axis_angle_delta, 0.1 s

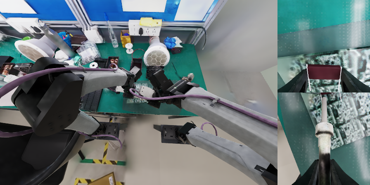R 184 -50 93, 11 34 -94, 95 -31 0, 14. L 238 79 18, -1 1 -100, 99 -13 -1, 43. Camera 52 0 563, 35 3 -94, 4 -100 -2

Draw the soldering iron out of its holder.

right position: -0.3 -0.4 -1.1; rotation: -0.75 0.48 -0.45 0.7; gripper: 0.0
left position: 0.0 0.0 0.0; rotation: -0.62 0.57 -0.54 0.1; gripper: 0.0
